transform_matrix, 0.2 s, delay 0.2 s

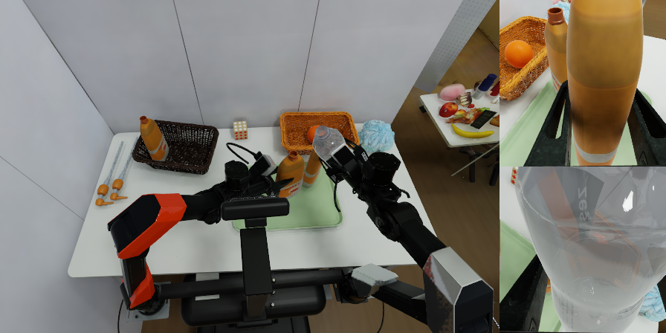R 293 -243 285, 92 30 -24, 38 -78 50, 73. L 263 -115 222, 41 -90 -15, -91 -42 1, 37. Camera -131 -7 863, 56 0 -83, -4 -100 -2
right matrix: 0.037 0.382 0.924 0.293 0.551 -0.779 0.300 -0.243 0.834 0.497 -0.239 0.285; gripper: 0.073
left matrix: 0.069 -0.909 0.411 0.263 -0.138 -0.417 -0.899 -0.115 0.988 0.005 -0.155 0.222; gripper: 0.037

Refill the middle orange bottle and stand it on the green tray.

right matrix: 0.023 0.382 0.924 0.290 0.586 -0.754 0.297 -0.235 0.810 0.534 -0.241 0.289; gripper: 0.033
left matrix: 0.073 -0.923 0.378 0.263 -0.158 -0.385 -0.909 -0.135 0.985 0.006 -0.174 0.209; gripper: 0.000
